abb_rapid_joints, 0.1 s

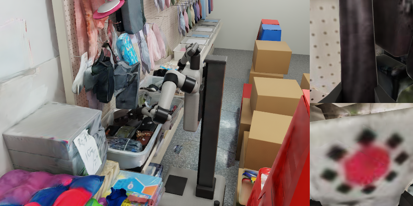R joints -64 73 -105 -50 -12 -18 -17, 251 -671 753, 17 -35 -92, 98 12 14, 51. L joints -23 63 -75 -141 -45 63 1, 400 107 811, 89 -12 -44, -43 5 -90, 23. Camera -287 1737 1750, 26 -86 -43, -96 -29 0
T_ROB_R: MoveAbsJ [-63.8,73.0,-104.9,-49.7,-12.2,-17.6,-16.6], vmax, fine, tool0;
T_ROB_R: g_MoveTo 50.7;
T_ROB_L: MoveAbsJ [-22.6,62.5,-74.8,-140.9,-44.6,62.5,1.0], vmax, fine, tool0;
T_ROB_L: g_MoveTo 22.8;

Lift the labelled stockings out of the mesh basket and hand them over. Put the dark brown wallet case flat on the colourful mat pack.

T_ROB_R: MoveAbsJ [-69.9,76.1,-107.3,-54.8,-12.2,-15.3,-18.9], vmax, fine, tool0;
T_ROB_R: g_MoveTo 40.5;
T_ROB_L: MoveAbsJ [-23.0,65.6,-75.8,-143.0,-45.3,60.5,2.8], vmax, fine, tool0;
T_ROB_L: g_MoveTo 8.7;
